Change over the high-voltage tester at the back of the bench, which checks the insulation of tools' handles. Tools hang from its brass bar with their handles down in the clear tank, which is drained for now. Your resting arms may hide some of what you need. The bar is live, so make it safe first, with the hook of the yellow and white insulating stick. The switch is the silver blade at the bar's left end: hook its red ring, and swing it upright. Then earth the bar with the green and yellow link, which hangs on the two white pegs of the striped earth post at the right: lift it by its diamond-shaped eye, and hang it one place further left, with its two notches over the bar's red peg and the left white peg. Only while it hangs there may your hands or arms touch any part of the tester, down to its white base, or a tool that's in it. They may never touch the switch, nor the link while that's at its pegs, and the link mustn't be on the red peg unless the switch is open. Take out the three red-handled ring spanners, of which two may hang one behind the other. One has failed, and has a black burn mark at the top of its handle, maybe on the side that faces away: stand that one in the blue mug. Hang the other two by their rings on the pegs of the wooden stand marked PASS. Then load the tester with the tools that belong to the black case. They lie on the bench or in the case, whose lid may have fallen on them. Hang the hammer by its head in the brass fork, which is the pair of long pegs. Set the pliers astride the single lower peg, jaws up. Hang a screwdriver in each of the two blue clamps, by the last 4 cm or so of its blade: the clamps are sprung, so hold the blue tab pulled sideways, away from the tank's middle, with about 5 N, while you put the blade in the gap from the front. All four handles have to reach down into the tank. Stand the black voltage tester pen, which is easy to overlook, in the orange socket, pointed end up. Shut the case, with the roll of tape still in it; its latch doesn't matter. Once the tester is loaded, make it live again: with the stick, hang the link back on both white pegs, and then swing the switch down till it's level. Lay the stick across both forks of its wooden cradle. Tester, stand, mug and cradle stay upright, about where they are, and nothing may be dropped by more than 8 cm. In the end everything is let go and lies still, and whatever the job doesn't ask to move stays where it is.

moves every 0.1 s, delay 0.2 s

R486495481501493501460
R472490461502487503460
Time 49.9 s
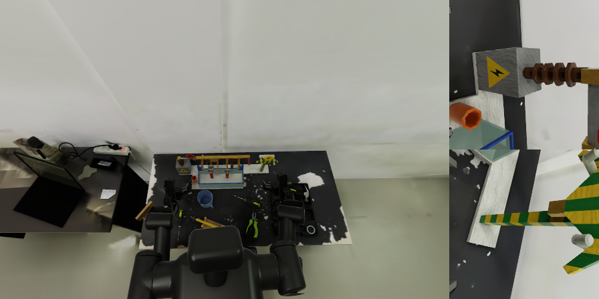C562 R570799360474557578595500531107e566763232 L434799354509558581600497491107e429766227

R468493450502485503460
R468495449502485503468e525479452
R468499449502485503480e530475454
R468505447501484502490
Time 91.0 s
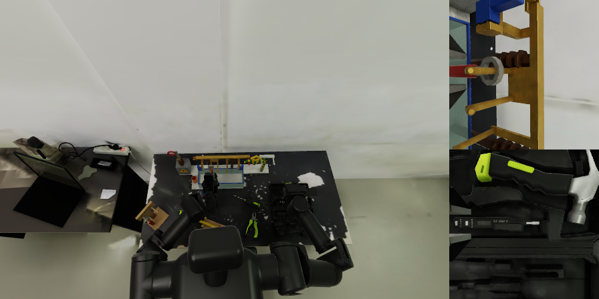C562 R590813328499600500501500400021e608739247 L482785362499550587600500501028e422763255

R501512499 L500506513e499496513
R500508500 L500504509e496496512
R499504500e506492505 L499503507
Re508489505 L499503506
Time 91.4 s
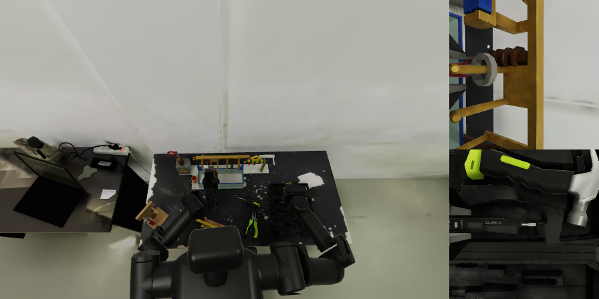C562 R592816328500600500501500400021e610737249 L482787366500550587600500501028e423762258

R502499500 L499504507
L500504507
L500503507
Re505492503 L501502506e497496509
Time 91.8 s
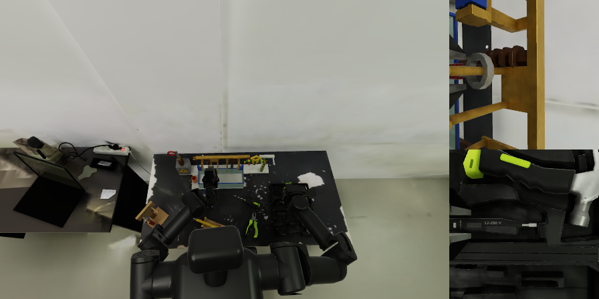C562 R591817328500600500501500400021e611735250 L482789369499550587600500501028e423761261

Re505492503 L500501503e496496508
hold
hold
hold
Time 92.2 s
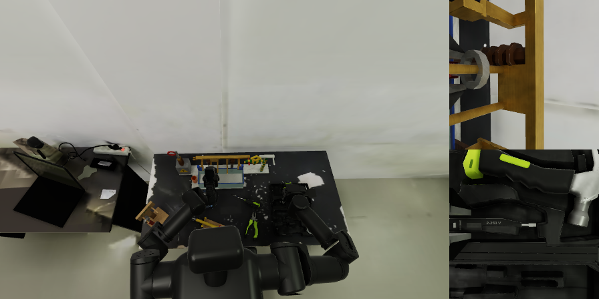C562 R591817328500600499501499400021e612733251 L482790370499550587600500501028e422760262

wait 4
R500503500 L500500500500499500472
R500506499 L500500500500500500472
R500506499 L501500500499500500483
R500507499 L501500500500500500482
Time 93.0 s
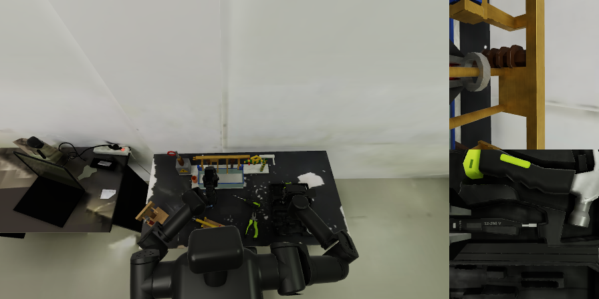C562 R591818328500600500501500400021e612734251 L482790370499550587600500501019e422760263

R500508500e502497503 L501500500500500500482
R500506499e502496504 Le495497505
R502502500 Le495497505
hold
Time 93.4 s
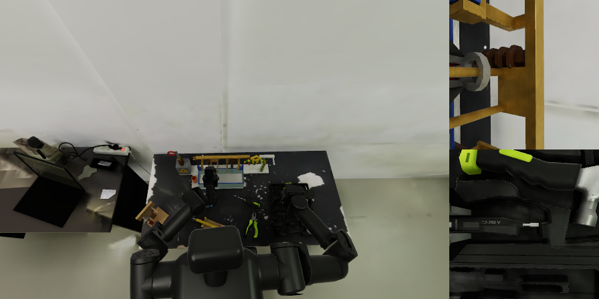C562 R591820328500600500501500400021e612734252 L482790370499550587600500502019e422760263

hold
hold
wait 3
R500500499500499500479 L500496497
R500500500500499500479 L500491494
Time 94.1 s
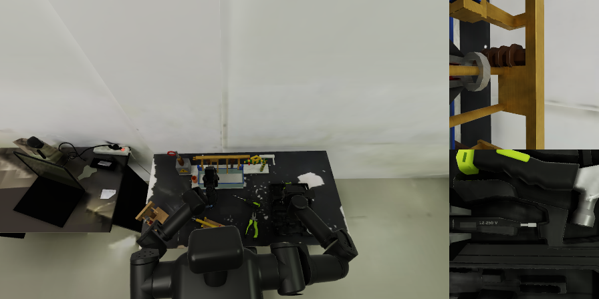C562 R591820328500600500501500400021e612733252 L482790370499550587600500501019e421759264

R500500500500500500485 L500491485
R501500499500500500485 L500496478
R501500499500500500485 L500498474
L501495473
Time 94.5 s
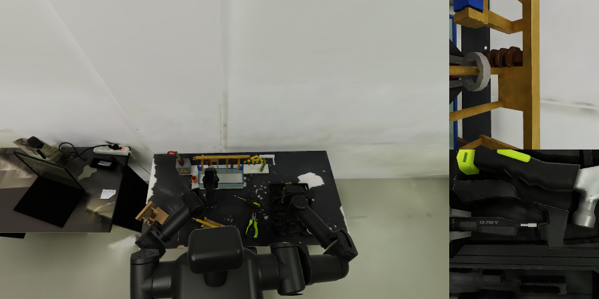C562 R591820328500600500502500400016e612733252 L482787365498550587600500502019e419760262

Re503494503 L501487478
Re504494503 L501481483
L499467490
L496457494
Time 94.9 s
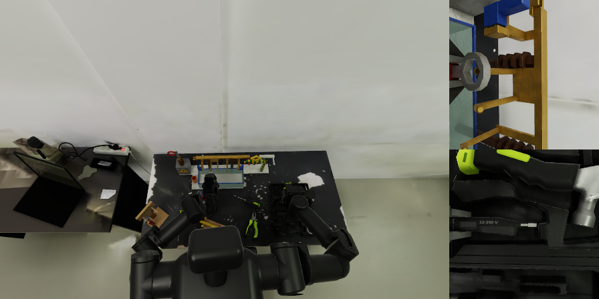C562 R592820328500600500501500400016e613732253 L482783356499550586600501501019e416760257

L482457488501495494490
L468463479501490489490
L459477470500487489490e490507457
L457484468499485490490e495507451
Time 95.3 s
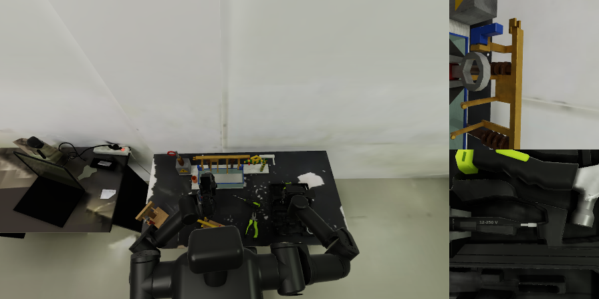C562 R592820328500600500502500400016e613732253 L476767350497551586599493508019e414760253

L455497466498483492490
L455504466499483494490
L455512464498483497490
Re503495503 L455515463498482499490e507497441
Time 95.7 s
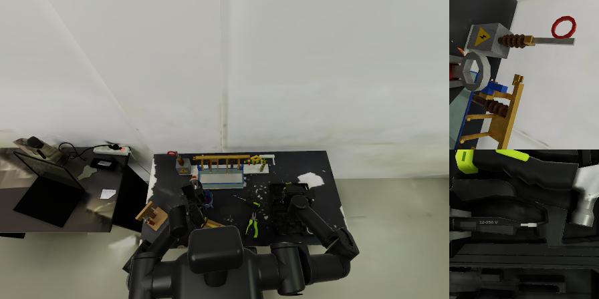C562 R592820328500600500502500400016e613731253 L456765335481553583593482533019e411761232

Re503495504 L456518464498482501490e515496440
L456521463496482502490
L457524465496483504490
L459526467497483505490e519489454
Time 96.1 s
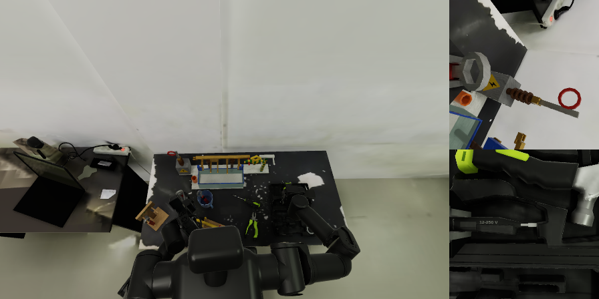C562 R592820328500600500501500400016e614730254 L441771323463554575583484553019e413759214

L462534469496484506490e528491457
L464539469496483506490
L468537473496485507490
L473534477496487506490
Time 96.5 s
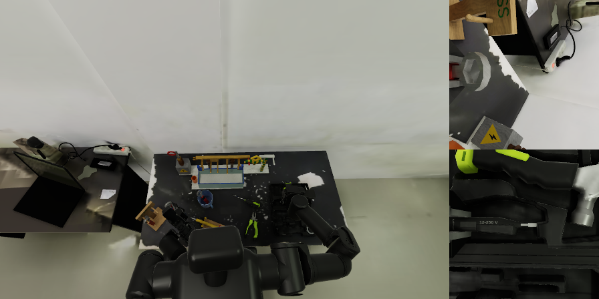C562 R592820328500600500501500400016e614730254 L424784309440552561568493573019e420756200

L479525483497490505490e517499490
L485518488498493504490e515499493
L492509493499496502490
L496503497
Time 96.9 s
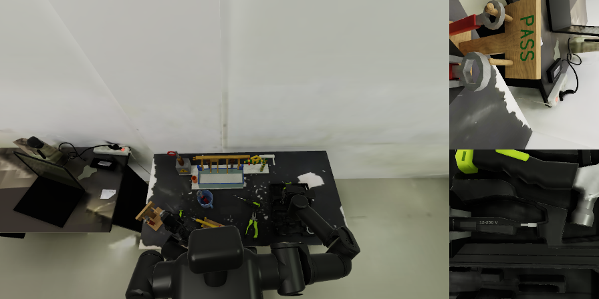C562 R592820328500600500501500400016e614730254 L418793304430550551559500581019e424755197

L497499499
L497499499
L498499500
L498499500
L498499500
L498499500
L498499500
L498499500
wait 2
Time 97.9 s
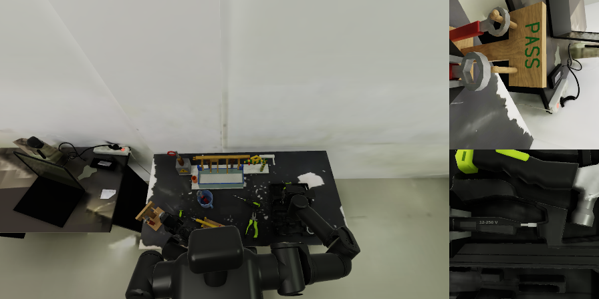C562 R592820328500600500502500400016e614730254 L417794303429550550558500581019e425755196

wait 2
R500490500 L493501504500501500490
R500480500 L487501508
R502479501 L484502511
R501485501 L485503512
R501493500 L490503508
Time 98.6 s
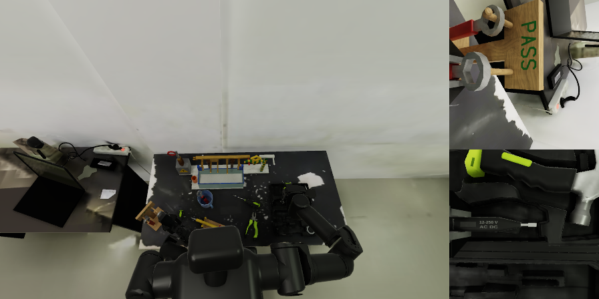C562 R591815328500600500502500400016e615728254 L413794305430550551559500581019e424755197

R501497500 L492503506
L493504507
L492503507
L493502506
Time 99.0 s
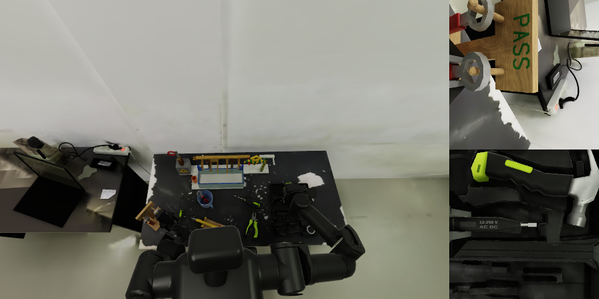C562 R591813328500600500502500400016e616726254 L409796308430550550558500581019e423756199

Re503494503 L496502503
Re503494503 L497503503
L497505504
L495505504
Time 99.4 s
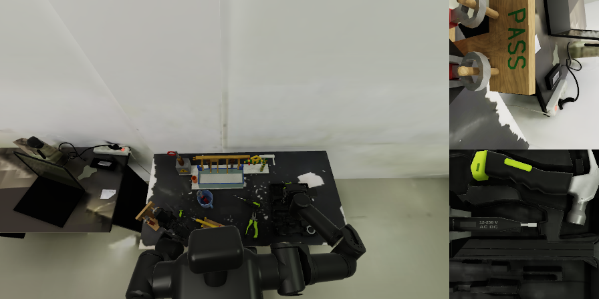C562 R592813328500600499501499400016e617725254 L407797309430550550559501581019e422756200

L496504503
L498502502
Le494499502
Le494499502
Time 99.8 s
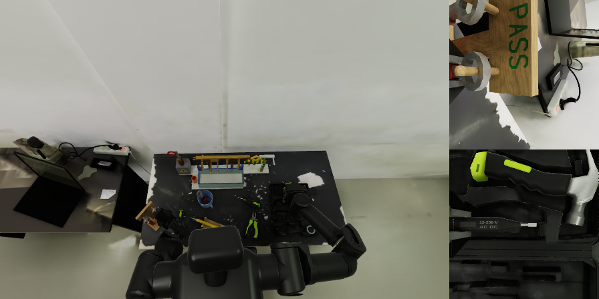C562 R591813328500600500502500400016e617725255 L406798310430550550559501581019e422757201

hold
hold
hold
hold
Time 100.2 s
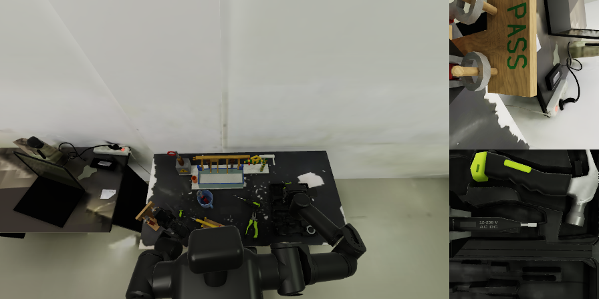C562 R591813328500600500502500400016e617724254 L406798310430550551559500581019e421756201

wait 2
R499486500 L500500500500501500514
R497473501 L500500500500501500512
R488476503505490504490 L516489490500500500510
R478486503509481508490 L531479479
R475493500509479509490 L542481486497509497500
R474495501508479509490e504492491 L543485498495518495500
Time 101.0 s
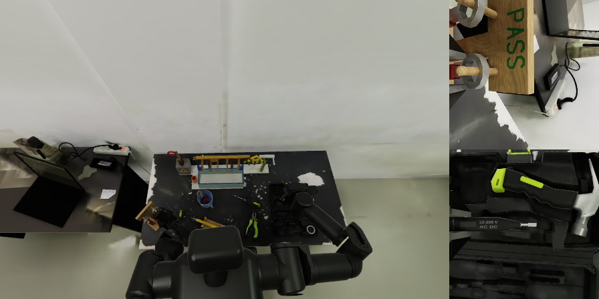C562 R584804329491599508518509402016e620718253 L414793307431550552560501580029e420755199

R473496501510479508490e502496492 L542485507495522496500e491494495
R474496502512480507490 L542487510496523497500e493498500
R474496500511480506490 L542487511496523496500
R473495501512480507490 L541486512497524497500
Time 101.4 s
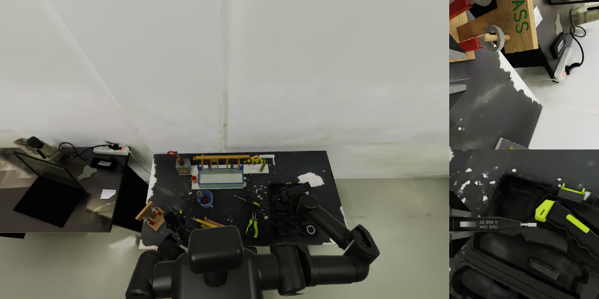C562 R574802330478596517542525413016e622714251 L429788309449557564579502561029e417754198

R474496502514480506490 L541484514499524498500
R475497501514481504490 L541485513500524498500
R473497500514481504490 L541485514501524498500
R472496501515481505490 L541485514501524499500e489506525
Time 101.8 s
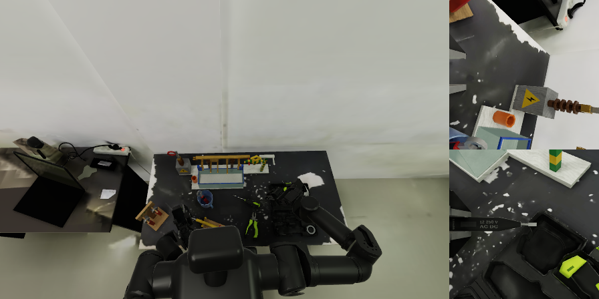C562 R563800331463589527561545435016e622713251 L446784314476561575595500530029e411754204

R472496502516483504490 L541485514502524499500e490506527
R473496502517484503490 L541484513503524498500
R470495501517483503490 L541485513505524499500
R470495501518483503490e494517495 L541485513506524499500
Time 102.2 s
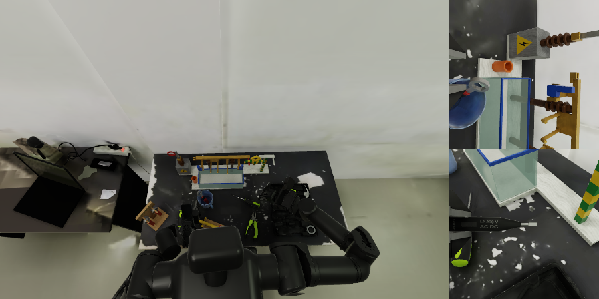C562 R551798333450578537571561466016e621716250 L463779319505561579600497495029e406756215

R470495502519485503490e493519493 L540487513506523499500
R471495502519486502490 L539487513506523499500
R471495501520487502490 L535488511507520500500
R470494501520487502490 L530489510507517500500
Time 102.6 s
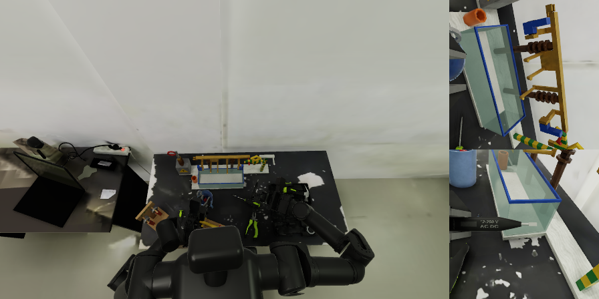C562 R539795334438565544573568502016e619722248 L481773324534553577592496462029e401756228

R470495500520488501490 L523493506505513499500
R470495502522490501490 L515495506504509499500
R470495502522490501490 L508498503501504500500
R471496501521490501490 L502500501
